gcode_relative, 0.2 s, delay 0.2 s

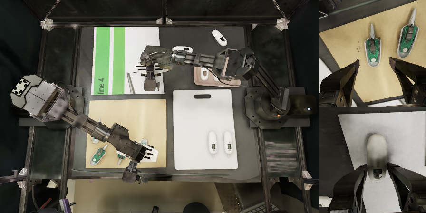R 151 55 32, -2 0 -100, -1 100 0, 36. L -196 96 66, 0 0 -100, 22 98 0, 55. Camera -218 16 986, 22 0 -98, 0 -100 0

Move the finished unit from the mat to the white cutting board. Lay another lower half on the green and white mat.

T1 G91 G1 X-0.3 Y0.3 Z-3.1 A0.3 B-0.5 C0.0 S49.8
T2 G91 G1 X0.1 Y-0.2 Z-17.5 A0.0 B0.0 C0.0 S55.7
